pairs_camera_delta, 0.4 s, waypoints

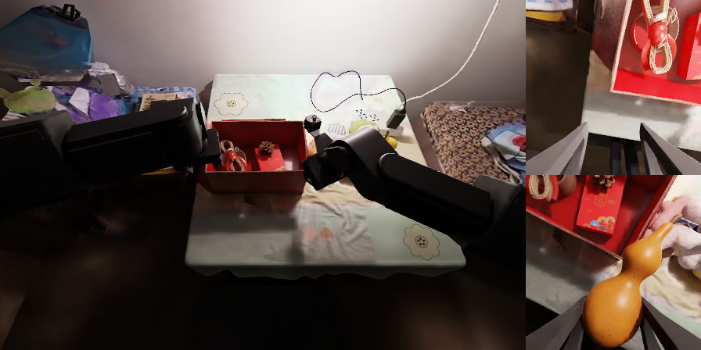R 124 -4 543, -18 22 96, 87 -41 25, 48. L -140 -20 546, -1 46 89, 98 -17 10, 51. Base. Camera 653, 1 -50 -87

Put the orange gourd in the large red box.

R: position x=-8 y=-13 z=-3 rotation rx=+1.2 ry=+0.3 rz=+1.1 grip=-5 | L: position x=+0 y=+0 z=+0 rotation rx=-0.1 ry=+0.1 rz=+0.0 grip=+1 | base forward=+0 left=+0 turn_left=+0.0
